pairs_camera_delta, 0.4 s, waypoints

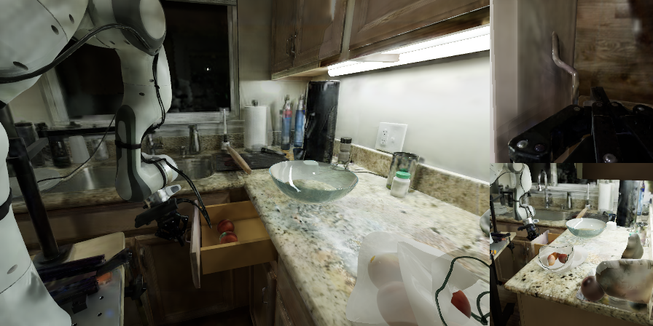R -229 289 718, 41 89 19, -89 44 -10, 0. Camera 350, -1 -95 -31

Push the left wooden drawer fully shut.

position x=+35 y=-13 z=+6 rotation rx=+1.3 ry=+0.2 rz=-2.8 grip=+1
